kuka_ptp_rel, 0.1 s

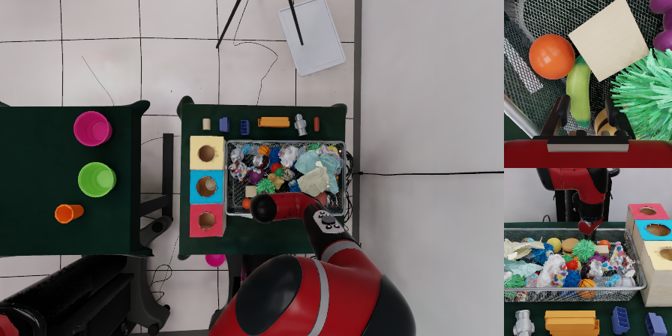R joints -23 -30 7 107 -24 20 49, 483 0 54, -8 0 -100, 82 -57 -7, 35. Camera 628 50 1036, 1 -2 -100, -2 -100 2

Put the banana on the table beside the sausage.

PTP_REL {A1 0.06, A2 0.00, A3 -0.05, A4 0.22, A5 -0.08, A6 -0.15, A7 0.07}
GRIP(36.0)
